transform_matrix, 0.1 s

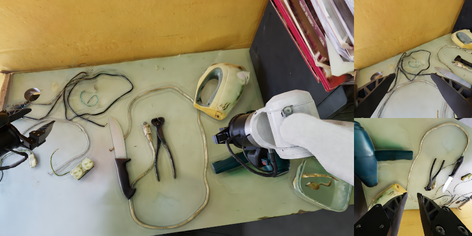R 350 -127 198, 25 29 -92, -42 89 17, 24. L 360 409 150, 78 -30 -55, -37 -93 -3, 82. Camera 112 -20 799, 40 4 -91, 9 -100 0
right matrix: -0.871 -0.421 0.253 0.350 -0.345 0.891 0.293 -0.127 -0.348 0.168 -0.922 0.198; gripper: 0.024
left matrix: 0.506 -0.374 0.777 0.360 -0.230 -0.927 -0.297 0.409 0.832 -0.028 -0.555 0.150; gripper: 0.082

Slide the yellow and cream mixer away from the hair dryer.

right matrix: -0.873 -0.415 0.257 0.355 -0.340 0.895 0.290 -0.126 -0.350 0.166 -0.922 0.198; gripper: 0.025
